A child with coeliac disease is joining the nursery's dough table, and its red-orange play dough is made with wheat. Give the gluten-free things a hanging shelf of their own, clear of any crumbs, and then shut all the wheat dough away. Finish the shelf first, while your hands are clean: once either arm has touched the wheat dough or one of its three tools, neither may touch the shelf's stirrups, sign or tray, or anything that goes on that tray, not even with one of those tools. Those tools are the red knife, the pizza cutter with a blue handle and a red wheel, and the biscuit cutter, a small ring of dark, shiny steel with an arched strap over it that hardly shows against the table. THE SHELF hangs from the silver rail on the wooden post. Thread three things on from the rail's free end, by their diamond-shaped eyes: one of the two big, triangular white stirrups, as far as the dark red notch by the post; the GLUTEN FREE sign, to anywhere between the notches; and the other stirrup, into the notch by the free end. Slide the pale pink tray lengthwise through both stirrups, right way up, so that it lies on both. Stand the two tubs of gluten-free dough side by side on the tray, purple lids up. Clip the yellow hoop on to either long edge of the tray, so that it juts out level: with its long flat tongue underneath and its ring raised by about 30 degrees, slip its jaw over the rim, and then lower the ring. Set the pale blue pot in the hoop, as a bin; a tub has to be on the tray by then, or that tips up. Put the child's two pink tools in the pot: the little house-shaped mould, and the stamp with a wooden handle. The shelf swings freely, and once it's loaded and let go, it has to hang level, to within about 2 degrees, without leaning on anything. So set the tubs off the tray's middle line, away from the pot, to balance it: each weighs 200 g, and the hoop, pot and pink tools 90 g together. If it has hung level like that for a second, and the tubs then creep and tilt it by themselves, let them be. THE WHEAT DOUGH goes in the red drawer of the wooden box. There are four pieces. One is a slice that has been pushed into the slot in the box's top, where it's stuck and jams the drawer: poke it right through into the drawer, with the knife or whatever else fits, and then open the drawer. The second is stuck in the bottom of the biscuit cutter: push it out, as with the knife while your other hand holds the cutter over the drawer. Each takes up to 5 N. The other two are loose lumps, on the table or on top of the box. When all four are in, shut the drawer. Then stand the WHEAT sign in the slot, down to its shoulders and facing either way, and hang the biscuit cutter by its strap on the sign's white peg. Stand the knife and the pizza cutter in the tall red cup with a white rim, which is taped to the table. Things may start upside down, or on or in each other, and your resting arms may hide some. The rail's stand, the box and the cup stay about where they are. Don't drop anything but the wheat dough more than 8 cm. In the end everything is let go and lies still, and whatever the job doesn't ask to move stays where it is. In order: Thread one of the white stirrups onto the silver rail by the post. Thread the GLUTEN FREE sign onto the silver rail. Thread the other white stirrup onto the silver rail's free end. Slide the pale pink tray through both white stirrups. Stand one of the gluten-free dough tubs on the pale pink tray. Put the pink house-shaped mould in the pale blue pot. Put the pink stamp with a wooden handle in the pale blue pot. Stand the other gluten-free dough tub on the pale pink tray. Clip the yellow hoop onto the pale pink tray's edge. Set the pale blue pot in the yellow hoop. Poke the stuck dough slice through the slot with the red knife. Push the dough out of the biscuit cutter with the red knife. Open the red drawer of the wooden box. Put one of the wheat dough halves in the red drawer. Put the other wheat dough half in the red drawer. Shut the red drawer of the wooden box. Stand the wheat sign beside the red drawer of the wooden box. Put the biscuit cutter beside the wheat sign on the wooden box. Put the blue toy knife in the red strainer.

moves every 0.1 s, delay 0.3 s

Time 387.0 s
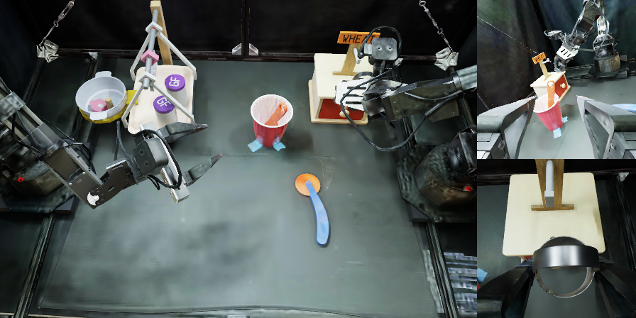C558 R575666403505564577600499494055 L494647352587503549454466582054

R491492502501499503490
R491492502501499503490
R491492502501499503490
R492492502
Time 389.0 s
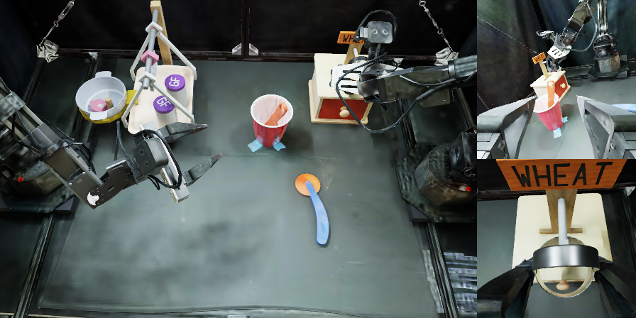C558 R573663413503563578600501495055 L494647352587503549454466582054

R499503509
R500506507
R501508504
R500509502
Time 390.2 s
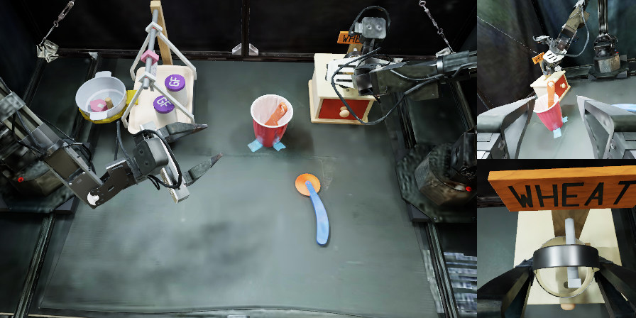C558 R572666418502563578600502496056 L494647352587503549454466582054

R505506498
R505506498
R504505499
R503503499
R502502500
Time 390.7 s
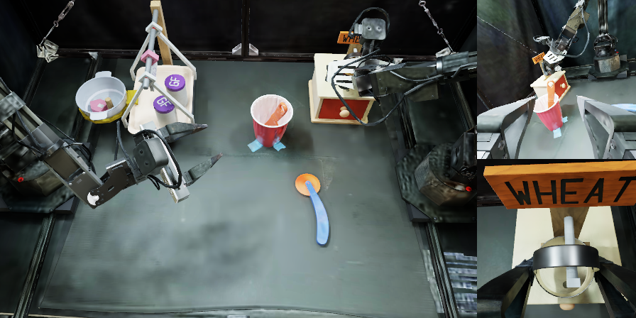C558 R573667418503563578600502495056 L494647352587503549454466582054

hold
hold
hold
R500500500500500500514
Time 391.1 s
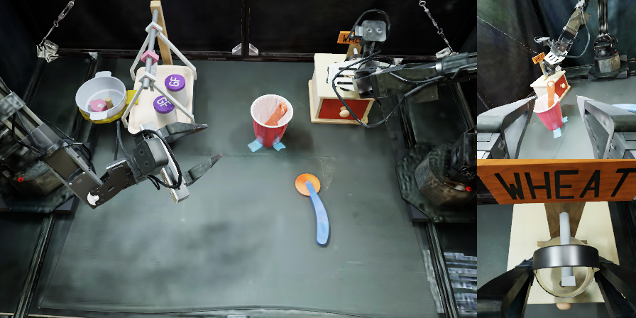C558 R573668418503563578600501495056 L494647352587503549454466582054

R500500500500500500508
R500500500500500500506
hold
hold
hold
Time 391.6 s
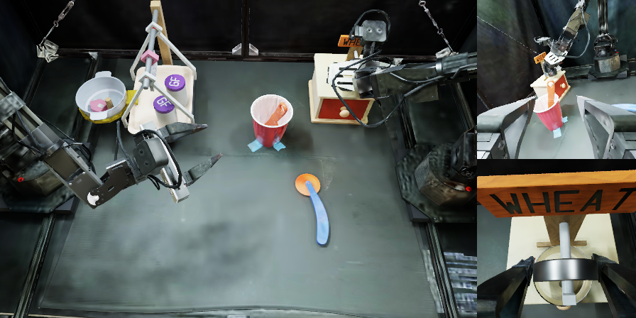C558 R573668418503563578600501495062 L494647352587503549454466582054

hold
hold
R499498497
R500496494
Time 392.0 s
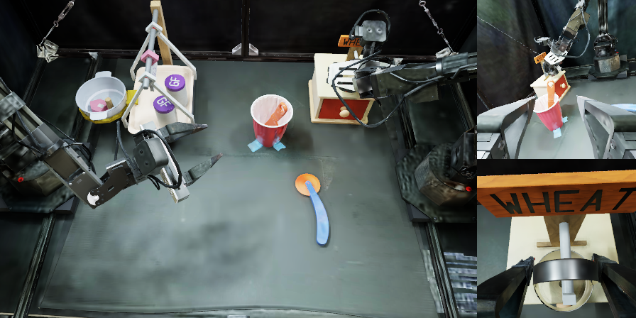C558 R573668418503563578600501495062 L494647352587503549454466582054

R499490488
R497485482
R495482478
R493480477
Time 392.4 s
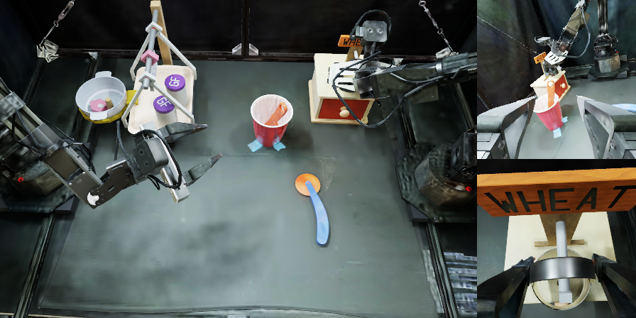C558 R574667416505563577600500493062 L494647352587503549454466582054

R489486470499499501496
R485492464498500500500
R485496469
R486501469498500499500
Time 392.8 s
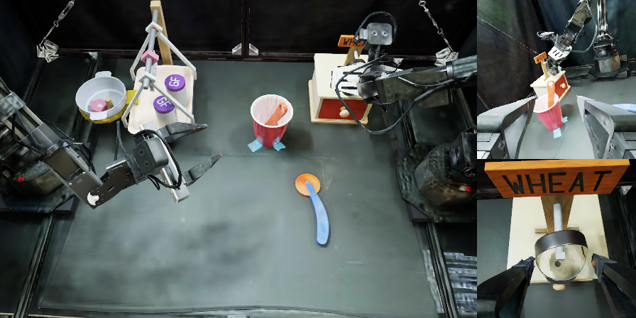C558 R574663409506563577600499494061 L494647352587503549454466582054

R485505466
R483507461497500499500
R487504470
R488505470498500499492
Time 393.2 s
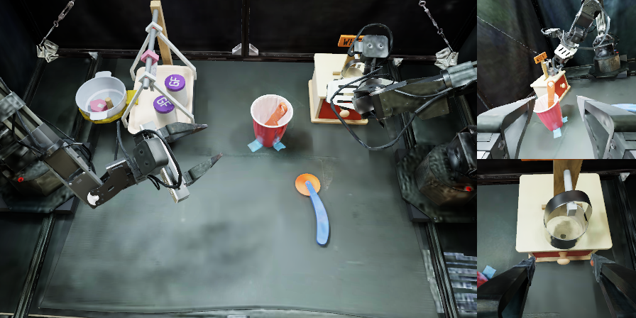C558 R570664398508565576600497493059 L494647352587503549454466582054

R488507467498501499492
R486508460
R489505469499500500500
R490506469499500500500
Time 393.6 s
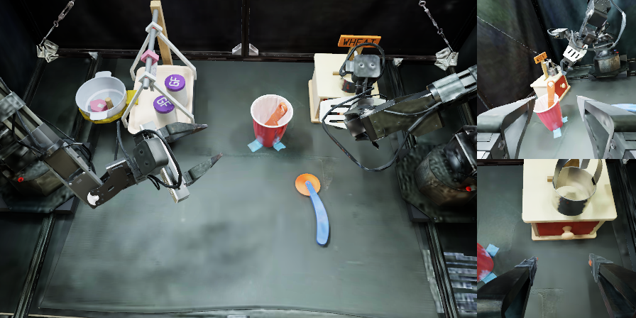C558 R566667387510566574599494492052 L494647352587503549454466582054

R490508466498501500500
R489510459
R491506468499500500500
R491506468499501500494
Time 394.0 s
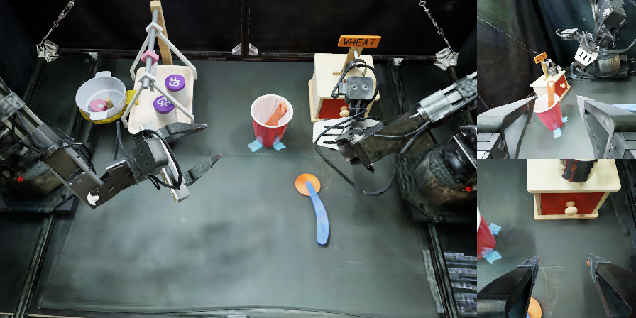C558 R563671374512567573599492491051 L494647352587503549454466582054

R491508465498501501494
R490510459
R492507468498500501500
R493507468498501502500
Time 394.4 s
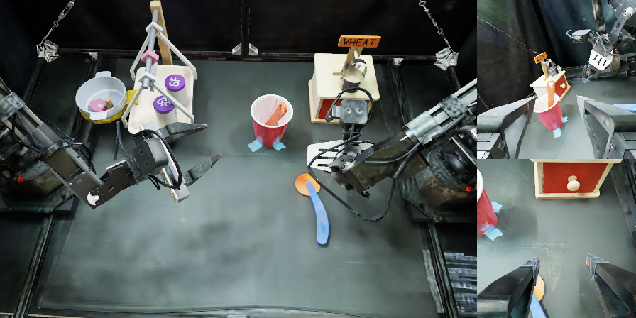C558 R561675365514567572599491490046 L494647352587503549454466582054

R492509465498502502500
R491511459498501502500
R493507467
R494507468498501503500
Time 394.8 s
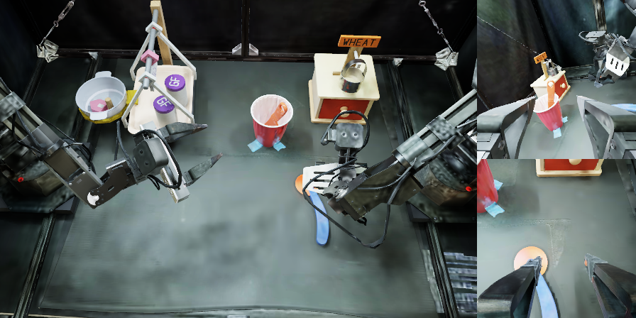C558 R558679354515568571599491488046 L494647352587503549454466582054

R493509464498502504500
R492512459498501504500
R494507467498500503500
R494507469498500503500
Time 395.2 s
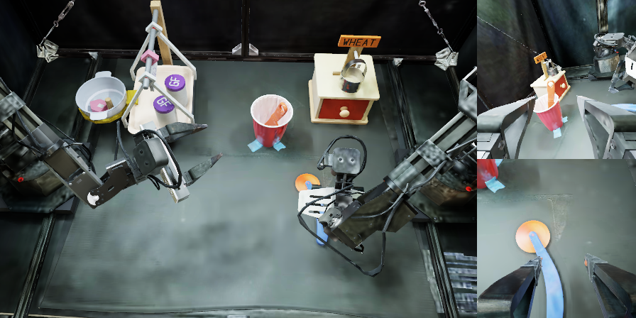C558 R556684341514570570599494486046 L494647352587503549454466582054

R494508470499501504500
R494508470499500504500
R496506473498500503500
R496504477498500503500
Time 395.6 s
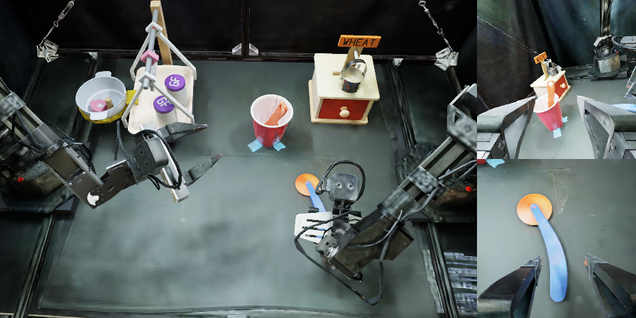C558 R554688333514570570599496485046 L494647352587503549454466582054

R497501484
R498500487
R498499487499499503500
R498499487499500503500
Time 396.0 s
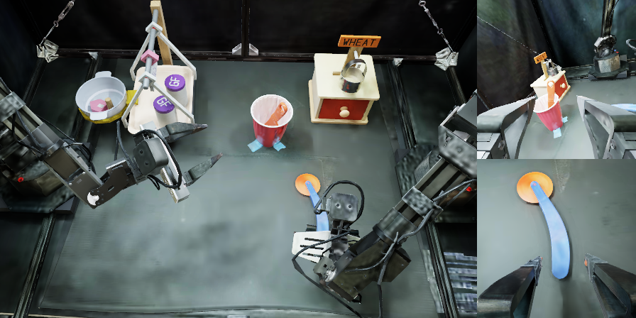C558 R553692327512570570599498485046 L494647352587503549454466582054

R498499487
R498499487499499503500
R498500487
R499498488
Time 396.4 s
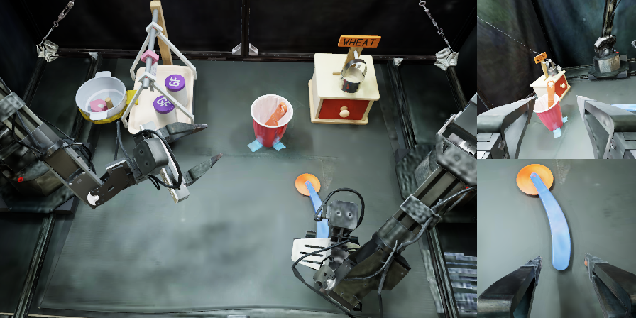C558 R552693324511570570599499485046 L494647352587503549454466582054

R498497491
R498495493
R499495494
R499494494
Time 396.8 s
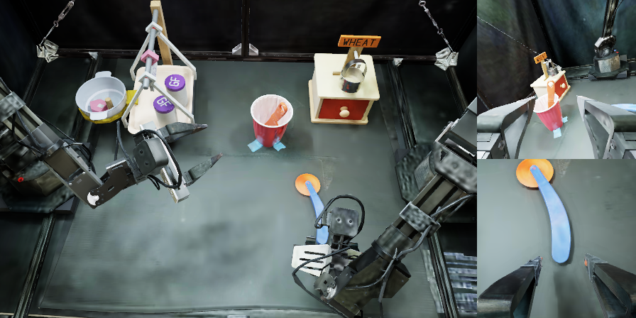C558 R552695322510570571599500485046 L494647352587503549454466582054

R499494494
R499495495
R500496497
R500496498
R499497499
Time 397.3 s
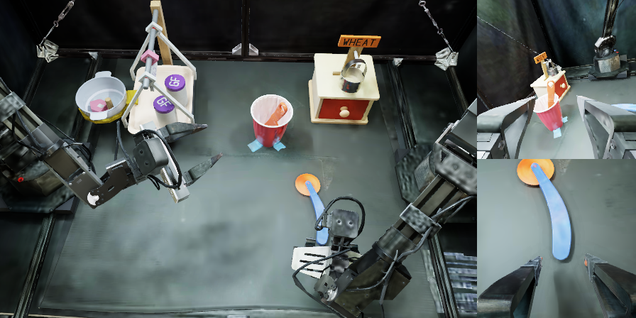C558 R552694321510570570599501486046 L494647352587503549454466582054

R499497499
hold
hold
hold
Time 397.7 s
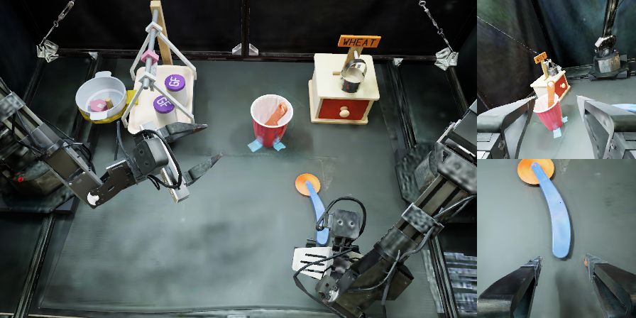C558 R552694321509571570599501486046 L494647352587503549454466582054

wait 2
R500504504501500500500
R501508507
R501513512502500500500
R503517517503501500500
R504518518503501499500
R504516517503500498500
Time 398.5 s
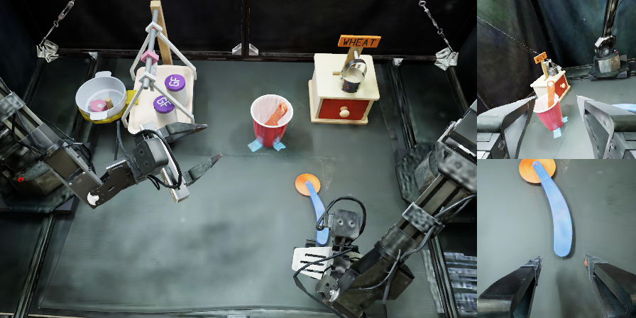C558 R552695321508572569599503486046 L494647352587503549454466582054

R504515515503500498500
R504514514503500498500
R504514514503501498500
R504513514503501497500
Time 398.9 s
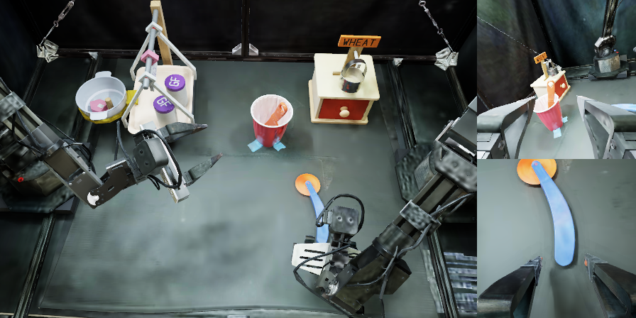C558 R552698324507571570599504486046 L494647352587503549454466582054

R505512513503501497500
R505512512503500497500
R505512512503500498500
R504510511503500498500
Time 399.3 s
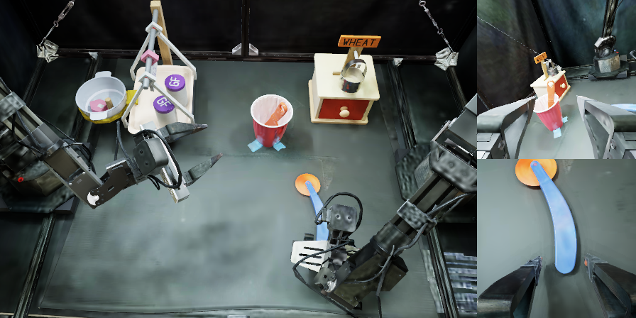C558 R552700327507571570599504486046 L494647352587503549454466582054

R504508510503501498500
R504507508502501497500
R505507508502500497500
R505507508502500497500
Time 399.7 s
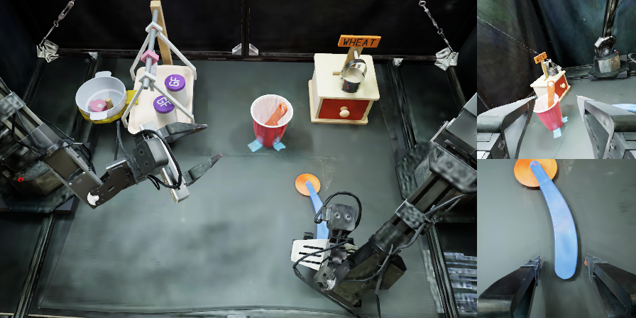C558 R552701328507571570599504486046 L494647352587503549454466582054

R504507507503500498500
R503505505
R502503504
R502503503
R501502502
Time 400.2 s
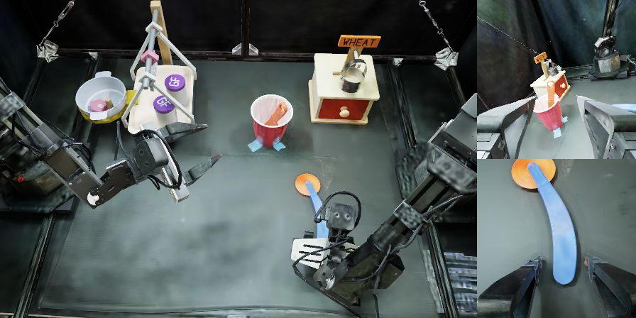C558 R553702329508569572599503486046 L494647352587503549454466582054

R501502502
R501502501
R501502501
R501502501
R501502501
R501502501
R501502501
R501502501
R501502501
R501502501
R501502500
R501502501500501499460
R501502501500501499460
R501502500499501500470
R501502499499501500475
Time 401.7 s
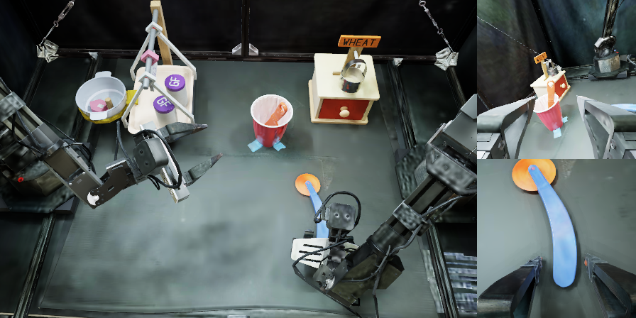C558 R552702330508568573599503487031 L494647352587503549454466582054

R501501499499500499475
R502502499499500499475
R502502499
R501501499
R501501499
R501501499
R501501499
R501501499
R501501499
R501501499
R501501499
R501501499
R501501499
R501501499
R502502499
R501501499
R501498499
R501494499
R500483499498502501490
R499471499496503502490
R491461501492505506490
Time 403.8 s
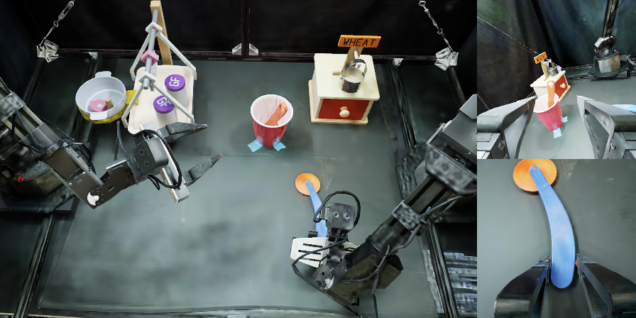C558 R552702330508568573599503487026 L494647352587503549454466582054

R485457502489508509490
R480457503486510512490
R477457503484511514490
R475457501483511516490
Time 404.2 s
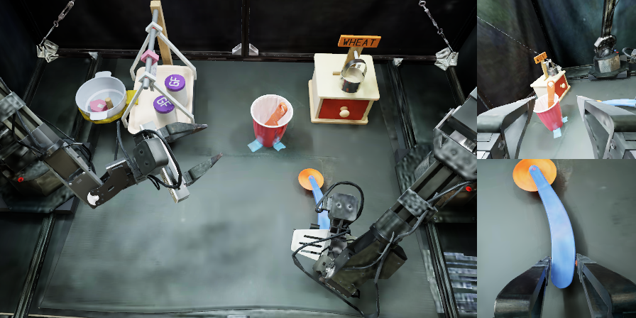C558 R552694331510573567598505480026 L494647352587503549454466582054

R474457501483511517490
R474457502483510517490
R474457503483510517490
R474456504483511518490
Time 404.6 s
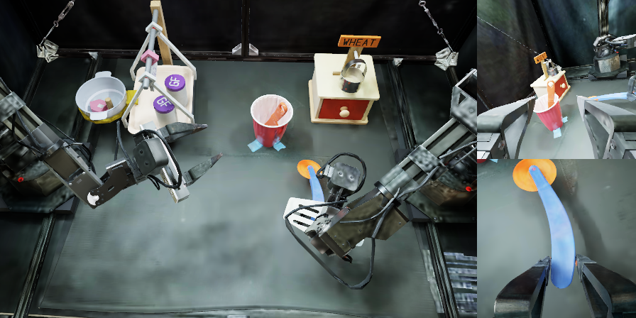C558 R546682334508585553592514464026 L494647352587503549454466582054

R474455505483511518490
R474455506484510518490
R474455508484510518490
R475455509484510519490
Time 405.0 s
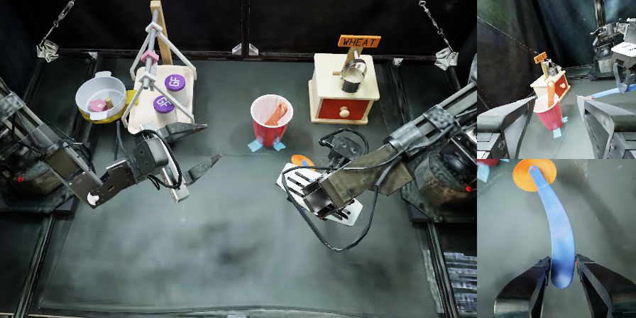C558 R538671336498594535583521449026 L494647352587503549454466582054

R475454510484510519490
R476455512485511519490
R477455514486510519490
R478455516486511520490
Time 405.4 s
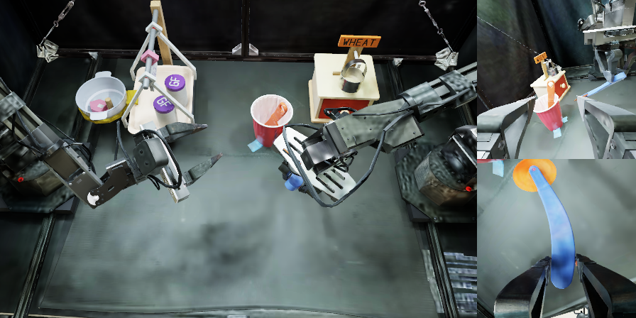C558 R532660341485597520571525434026 L494647352587503549454466582054

R478456518486511520490
R480457520486511520490
R481459521487511519490
R484462525487512519490
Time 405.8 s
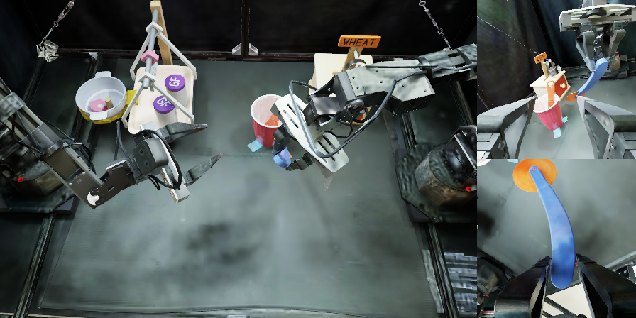C558 R525650347468594507556525421026 L494647352587503549454466582054

R487465527488512518490
R491470531488513517490
R493474533489513516490
R497479536490514515490
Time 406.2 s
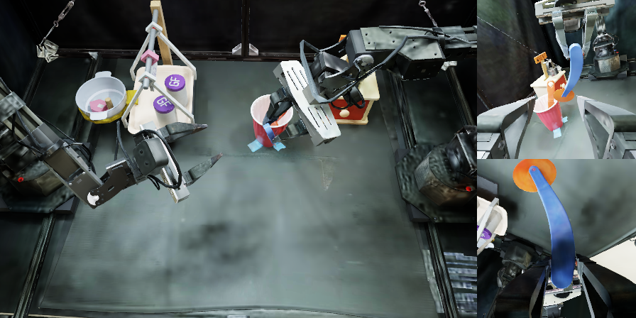C558 R519640356450587500537521410026 L494647352587503549454466582054

R500483533491514514490
R501487524493510510490
R502491519495508508490
R504494516496506506490
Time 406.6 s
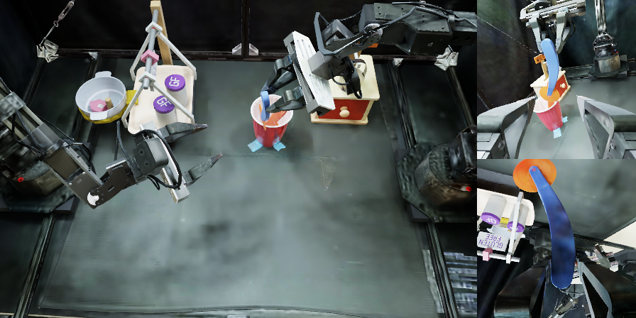C558 R519635369437578500517513402026 L494647352587503549454466582054

R503495515497506506490
R502495514497505505490
R502494510498504504490
R501493507498503504490
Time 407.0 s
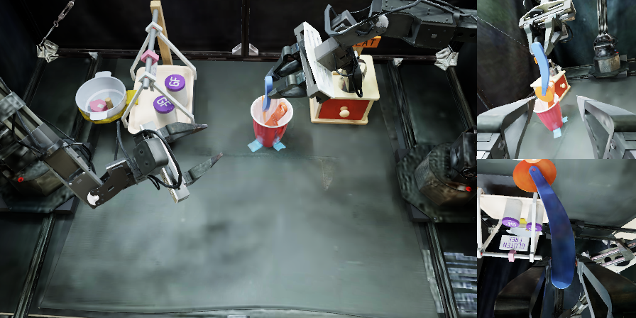C558 R521636376433574502505507400026 L494647352587503549454466582054

R501493506499503504490
R501494505499502503490
R501494506499502503490
R501494505499502503490
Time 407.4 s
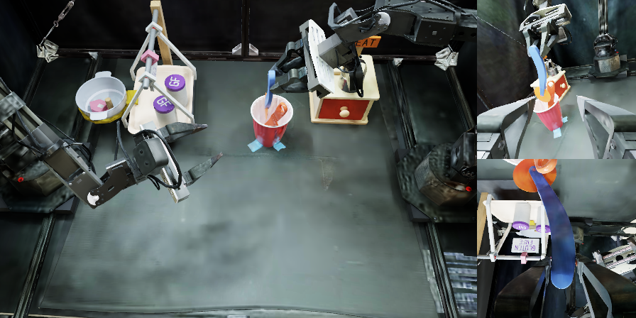C558 R522637379432573503500504400026 L494647352587503549454466582054

R500494503500501503490
R499492501
R497491500
R497491499
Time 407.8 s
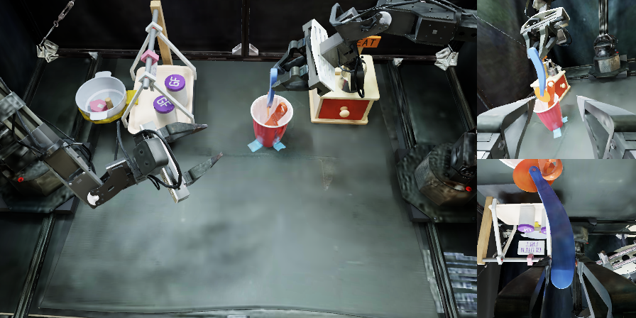C558 R523638381431573503498503400026 L494647352587503549454466582054

R498491499
R498491499
R498492499
R498494499
R498495500
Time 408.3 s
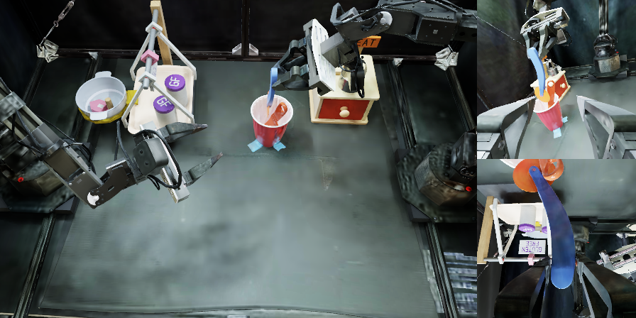C558 R523637381431572504498503400026 L494647352587503549454466582054

R498495500
R498496500
R499498500
hold
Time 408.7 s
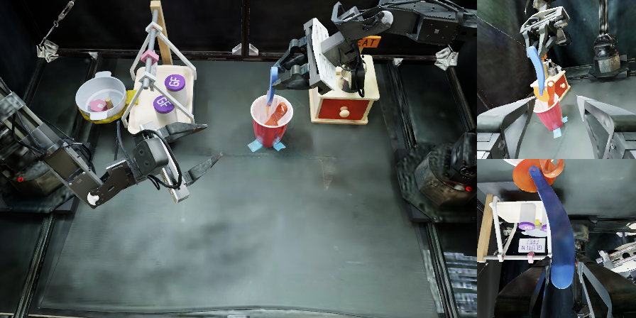C558 R522637381430571504498503400026 L494647352587503549454466582054

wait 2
R500505501
R499511500500501499490
R500525500501502498490
R501539500501502497490
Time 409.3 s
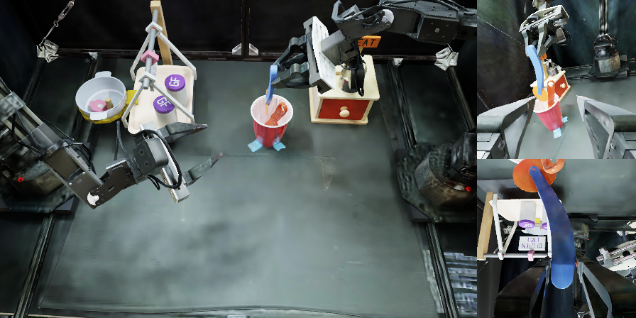C558 R522636381430571504498504400026 L494647352587503549454466582054

R502545500501501496490
R502542501500501496490
R503536501500500497490
R503530501
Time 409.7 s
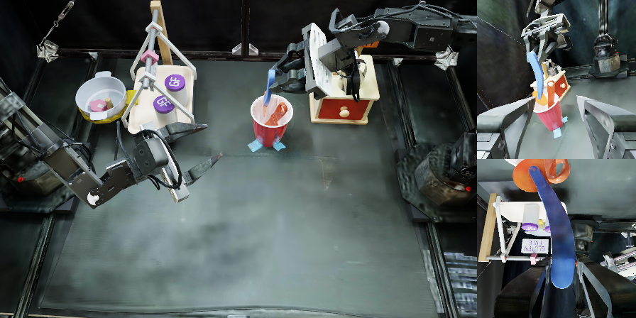C558 R521643383429570507495506400026 L494647352587503549454466582054

R503527502
R503524503499501497490
R504522504499501497490
R504520503499501497490
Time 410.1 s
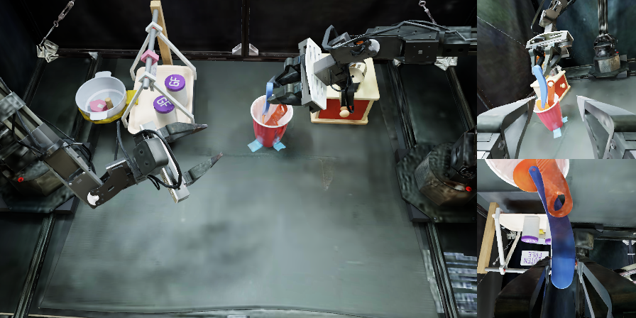C558 R521651383429571507497507400026 L494647352587503549454466582054

R505520503498501497490
R505520502499501497490
R505519502499501497490
R504516500499500497490
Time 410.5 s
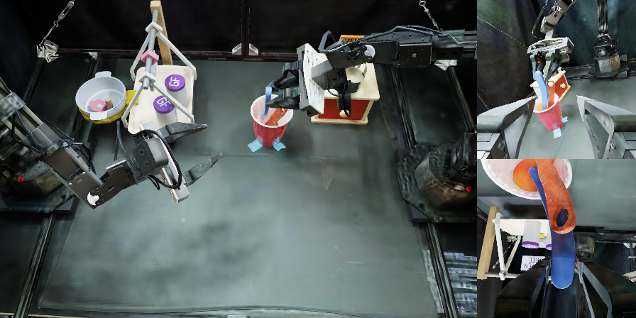C558 R521654384430571508496507400026 L494647352587503549454466582054

R504514500499500497490
R505512500
R505512500
R505511500
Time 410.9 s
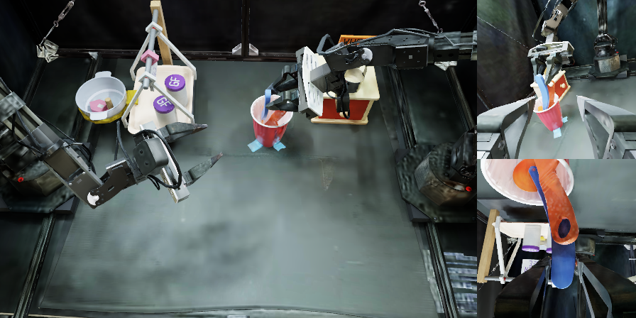C558 R521656384430571508496507400026 L494647352587503549454466582054

R505511500499501497490
R503508501
R502505501
R501503500
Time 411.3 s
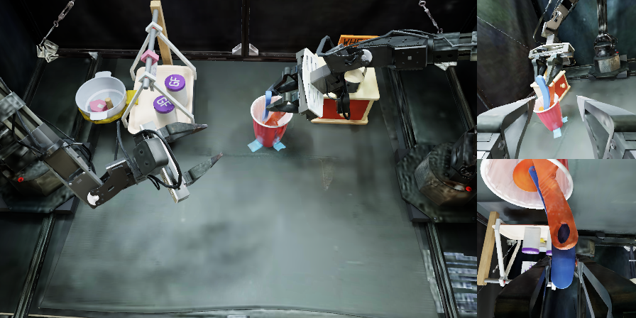C558 R522658384431572508496507400026 L494647352587503549454466582054

hold
hold
hold
hold
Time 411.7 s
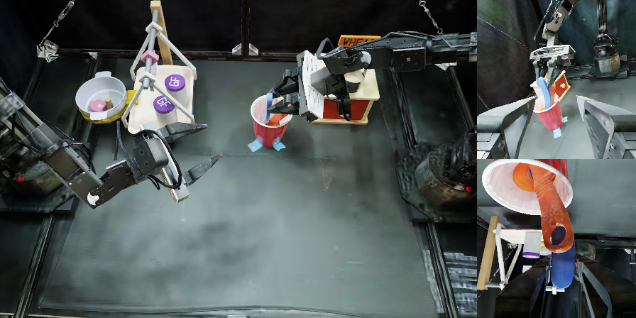C558 R522659384432573508495507400026 L494647352587503549454466582054

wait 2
R500500500500499500519
R500500500500500501519
R500500500500500500515
hold
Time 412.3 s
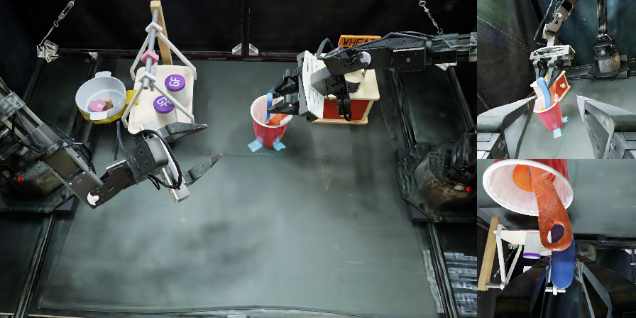C558 R522659384432573508495506400028 L494647352587503549454466582054

hold
hold
hold
hold
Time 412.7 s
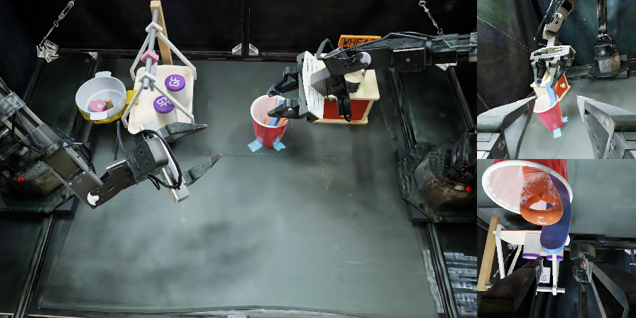C558 R522659384432573508496506400043 L494647352587503549454466582054

hold
R502496500
R505494499
R510487499
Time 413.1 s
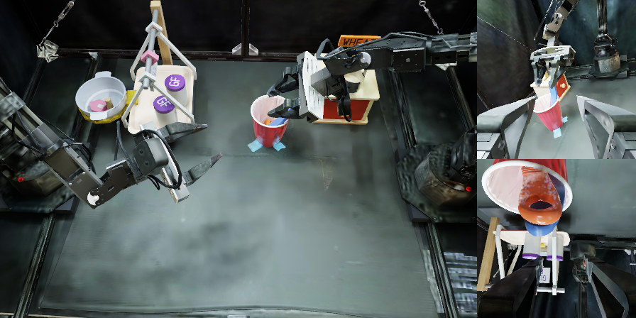C558 R522659384432573508496506400043 L494647352587503549454466582054

R515481499
R519479500
R520480499
R521481499
